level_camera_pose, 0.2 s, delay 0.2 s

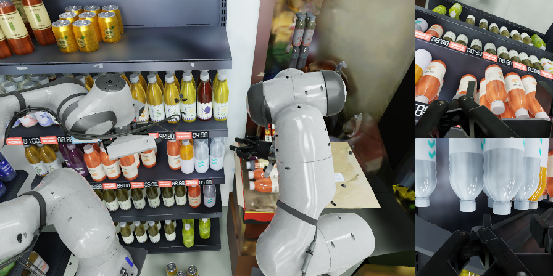R 118 831 866, -85 21 48, -49 1 -87, 52. L -266 682 665, -10 97 24, -93 0 -38, 74. Camera 1022, 0 68 74, 100 0 0
R530708467415521548451501413052 L433670416490597524407500462074

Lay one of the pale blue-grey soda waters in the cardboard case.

R515709475415522548451500413052 L433670417490597524408500462074
